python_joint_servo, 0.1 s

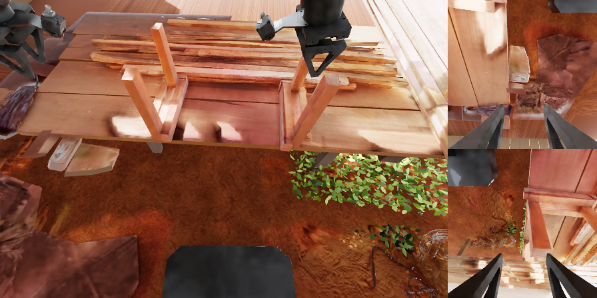R joints -99 29 107 -85 -91 35 89, 574 -150 360, 0 -22 -98, 100 -1 0, 51. L joints 90 -57 -92 69 84 -78 -89, 563 412 358, 0 11 -99, -100 0 0, 46. Torso joints 31. Base. Camera 219 27 618, 50 0 -86, 1 -100 0
right.servo_j([-1.727, 0.505, 1.862, -1.489, -1.589, 0.604, 1.545])
right.gripper.move(0.051)
left.servo_j([1.570, -0.996, -1.601, 1.205, 1.462, -1.356, -1.557])
left.gripper.move(0.046)
torso.move(0.031)
base.move(0.000, 0.000, 0.000)

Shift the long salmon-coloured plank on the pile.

right.gripper.move(0.052)
base.move(0.009, 0.003, -0.002)
